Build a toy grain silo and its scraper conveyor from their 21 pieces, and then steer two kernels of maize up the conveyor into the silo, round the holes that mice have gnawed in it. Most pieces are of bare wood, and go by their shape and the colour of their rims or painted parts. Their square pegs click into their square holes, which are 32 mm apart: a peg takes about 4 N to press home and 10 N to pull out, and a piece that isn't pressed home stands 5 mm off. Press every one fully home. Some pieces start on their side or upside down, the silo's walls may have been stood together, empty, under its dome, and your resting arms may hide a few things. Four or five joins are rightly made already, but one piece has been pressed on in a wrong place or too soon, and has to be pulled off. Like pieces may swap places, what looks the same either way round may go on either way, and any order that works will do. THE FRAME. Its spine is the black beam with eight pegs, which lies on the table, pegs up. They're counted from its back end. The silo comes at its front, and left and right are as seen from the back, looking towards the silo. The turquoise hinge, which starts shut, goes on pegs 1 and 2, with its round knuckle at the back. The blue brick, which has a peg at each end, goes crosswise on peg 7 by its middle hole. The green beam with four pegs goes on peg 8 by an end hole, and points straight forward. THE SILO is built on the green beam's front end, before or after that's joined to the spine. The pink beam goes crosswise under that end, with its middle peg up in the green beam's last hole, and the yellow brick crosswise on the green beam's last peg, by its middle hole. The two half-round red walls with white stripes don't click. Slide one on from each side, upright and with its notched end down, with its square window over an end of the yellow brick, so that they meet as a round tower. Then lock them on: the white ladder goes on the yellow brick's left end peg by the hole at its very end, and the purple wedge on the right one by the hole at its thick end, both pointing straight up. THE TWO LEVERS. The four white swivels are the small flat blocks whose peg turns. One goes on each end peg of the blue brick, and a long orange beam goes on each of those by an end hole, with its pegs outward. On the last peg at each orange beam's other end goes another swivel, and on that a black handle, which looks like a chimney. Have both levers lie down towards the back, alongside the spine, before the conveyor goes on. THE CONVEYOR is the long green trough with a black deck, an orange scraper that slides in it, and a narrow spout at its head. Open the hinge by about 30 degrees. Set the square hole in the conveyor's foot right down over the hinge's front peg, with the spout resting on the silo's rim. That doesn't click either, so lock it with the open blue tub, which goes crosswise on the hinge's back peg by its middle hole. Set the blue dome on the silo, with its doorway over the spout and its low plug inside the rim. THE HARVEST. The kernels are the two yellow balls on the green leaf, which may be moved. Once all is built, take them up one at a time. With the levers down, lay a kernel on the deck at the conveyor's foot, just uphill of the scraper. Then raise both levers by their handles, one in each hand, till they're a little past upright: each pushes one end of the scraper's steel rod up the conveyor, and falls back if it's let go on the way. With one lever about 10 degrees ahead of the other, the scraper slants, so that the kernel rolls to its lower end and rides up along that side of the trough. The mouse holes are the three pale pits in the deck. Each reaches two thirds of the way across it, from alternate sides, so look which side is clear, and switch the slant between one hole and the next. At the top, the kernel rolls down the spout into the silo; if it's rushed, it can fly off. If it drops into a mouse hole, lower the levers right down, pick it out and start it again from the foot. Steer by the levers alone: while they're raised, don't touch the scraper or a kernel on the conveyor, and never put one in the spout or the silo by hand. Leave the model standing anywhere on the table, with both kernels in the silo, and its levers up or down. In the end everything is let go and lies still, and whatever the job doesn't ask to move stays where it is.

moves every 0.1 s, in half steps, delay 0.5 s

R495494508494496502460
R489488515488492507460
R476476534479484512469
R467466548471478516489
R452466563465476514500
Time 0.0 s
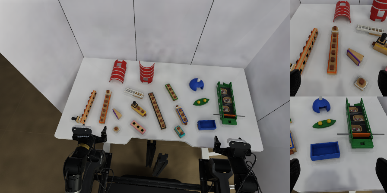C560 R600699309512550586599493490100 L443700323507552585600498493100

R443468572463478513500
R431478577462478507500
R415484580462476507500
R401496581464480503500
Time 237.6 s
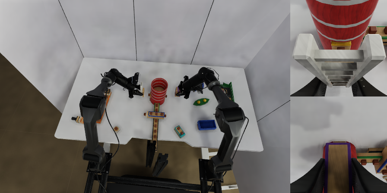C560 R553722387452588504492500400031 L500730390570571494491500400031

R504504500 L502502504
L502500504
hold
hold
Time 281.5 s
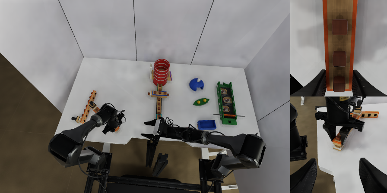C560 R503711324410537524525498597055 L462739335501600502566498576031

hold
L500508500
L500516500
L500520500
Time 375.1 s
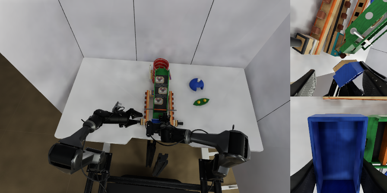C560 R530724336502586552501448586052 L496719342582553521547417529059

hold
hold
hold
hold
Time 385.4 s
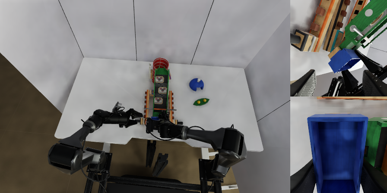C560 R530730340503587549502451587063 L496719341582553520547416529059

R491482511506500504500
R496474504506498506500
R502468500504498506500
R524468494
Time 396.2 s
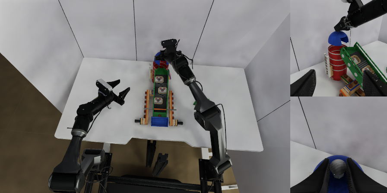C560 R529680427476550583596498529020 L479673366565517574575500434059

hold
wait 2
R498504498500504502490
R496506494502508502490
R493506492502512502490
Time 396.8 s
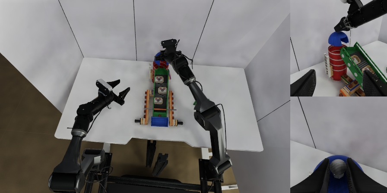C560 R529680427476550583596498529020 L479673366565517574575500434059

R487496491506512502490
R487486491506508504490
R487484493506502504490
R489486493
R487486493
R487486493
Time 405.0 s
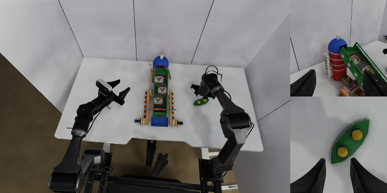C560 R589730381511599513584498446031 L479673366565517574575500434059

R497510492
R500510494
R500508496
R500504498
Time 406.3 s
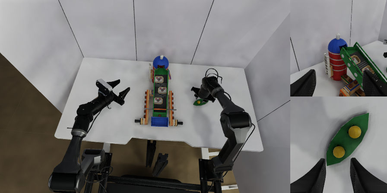C560 R589733380509599511583499444031 L479673366565517574575499434050

R503520508 L541594487386492454500
R502516506 L537596481385486458500
R502510506 L530600476383480466500
R502504504 L526598472384476472500
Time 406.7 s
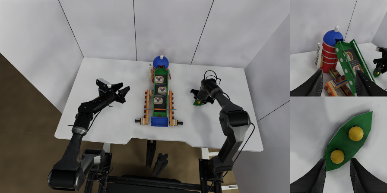C560 R589740380509599510583498444031 L482681367569530567571454447040

R502502504 L520600469384468478500
R502500504 L516600465383464484500
R502502504502500498469 L509602459385458492500
R502500504502500498469 L505602456386454500500
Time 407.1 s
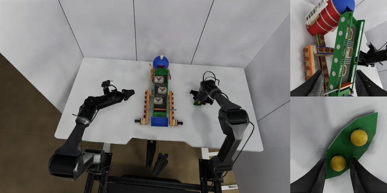C560 R589743380509599510583498444031 L487694365572547551560421488040

R502500502502500498482 L501600452390448508500
R502502502502498498482 L497600450391444514500
R500500500500500500482 L492600446397442521500
R500502500 L490598445404442527500
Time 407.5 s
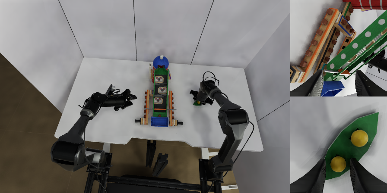C560 R589743381509599510583498444019 L489709361570565530547427550040

L497586452426454525500
L501574460445464520500
R498484498 L502548472469482512500
R496466494 L501530482482492507500
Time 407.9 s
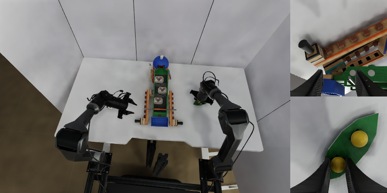C560 R590743381510599511582498443019 L489723355559580508525472593040

R481428485502496498490 L497520486490500505500
R466392478506492498490 L497516486494502504500
R433370465514482495490 L497514488494502502500
R410368452518474493490 L497514488494502502500
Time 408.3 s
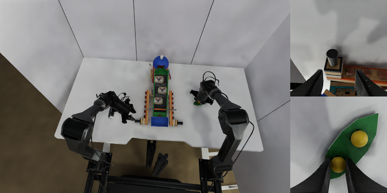C560 R590743381510599511582498443019 L489734350551586493504506600040

R392380441521468490490 L497512490
R383394432523466490490 L499508492
R375414431525464490490 L500504494
R369428433525462490490 L500502496
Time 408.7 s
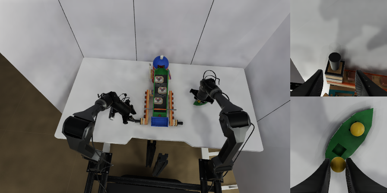C560 R585731378511599514585498447019 L489735350550586492503507600040

R360448442526464492490
R354462450526466492490
R355484464524470494490
R358504474522472496490
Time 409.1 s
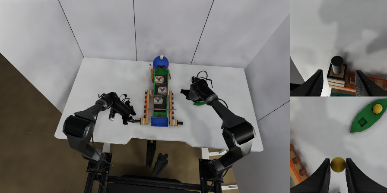C560 R565714369511595529594500466019 L489736349549587490503509600040

R397526493516482497490
R430534509512488501490
R465518512508494503490
R485502511504498504490
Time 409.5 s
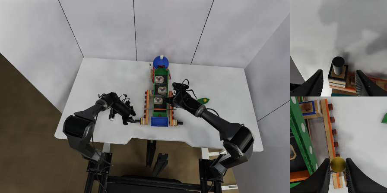C560 R540709360507590544599498488019 L489736348549587490503509600040

R496494504
R498494504
R498494502
R498492502
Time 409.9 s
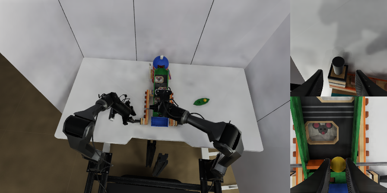C560 R527716358504587550600497497019 L489736348549587490503509600040

R498492502
R498494502
R500494502
R500496502
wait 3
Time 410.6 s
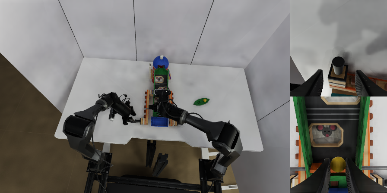C560 R527716359504586550600497497019 L489736348549587490503509600040

hold
R502514504 L512518497
R503528510 L522538494
R501534514 L528544494
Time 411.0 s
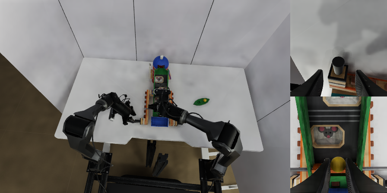C560 R526715359503586551600498497019 L489736348549587490503509600040

R501538514 L528540500
R501526510500500498514 L521522507
R502516506500500498511 L513510507
R502510502500500498508 L507502508
R502508502 L504500506
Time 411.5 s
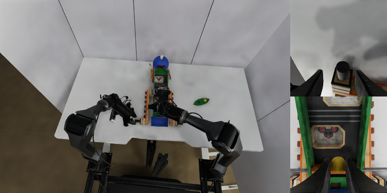C560 R526717360503586551600498497019 L490741346548587487505512599040

R502508502 L504500506
R502508502 L504498506
R502506502 L504498506502498500460
R502506500 L502500504502500500460
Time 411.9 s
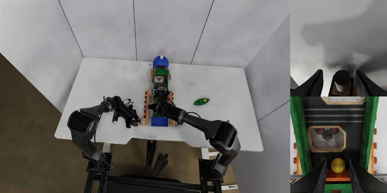C560 R526719361504586551600497497029 L492744346548587489504511599040

L502500502502500500475
L502498502500500500484
L500500502500500500484
L500500502500498500484
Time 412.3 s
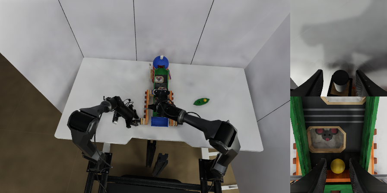C560 R526720361504586551600497497029 L493744347548587489504510599025

R499482490
R499464480
R521438460494510504511
R542414443489518511511
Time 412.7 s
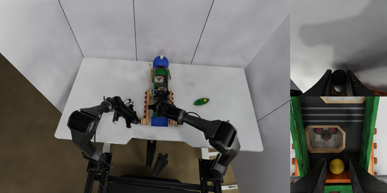C560 R527720361504586550600497497029 L493744347548587490504509599017

R590436434472544524506
R628472433456564535500
R640514432443582544500
R631540429437590548500
R595552431438592552500
R570554439438594554500
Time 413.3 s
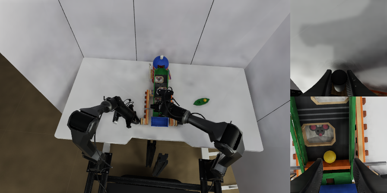C560 R535710354504590543599504483039 L493744347548587490504509599017

R541554459442594554500
R524550476444596556500
R506554498448594556500
R495564516450594554500
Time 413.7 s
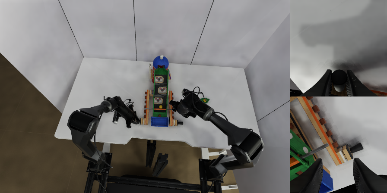C560 R557716346494599512574513434039 L493744347548587490504510599017

R483564519465572541500
R475562516476550528500
R479536510489526515500
R484516505495512508500
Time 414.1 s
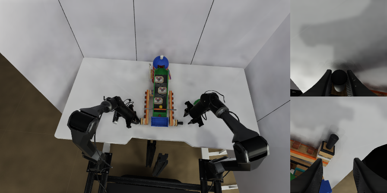C560 R564724343470595493532503405039 L493744347548587490504510599017

R490500503498506506500
R494498500
R494498498
R494498498
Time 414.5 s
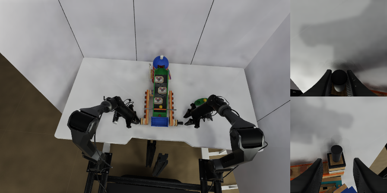C560 R562735346453588491500490401039 L493744347548587490504510599017

R494498498
R496498498
hold
hold
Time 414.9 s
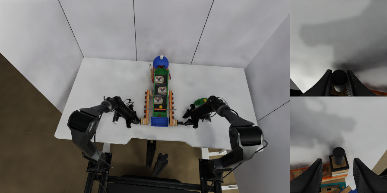C560 R562736346452587492497490401039 L493744347548587490504510599017

hold
R488518497
R478536496
R476544498
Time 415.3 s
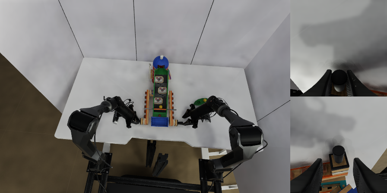C560 R561735346450586492497489401039 L493744347548587490504510599017

R474542500
R482526501
R490512503
R496504502502498500460
R496502500502498500460
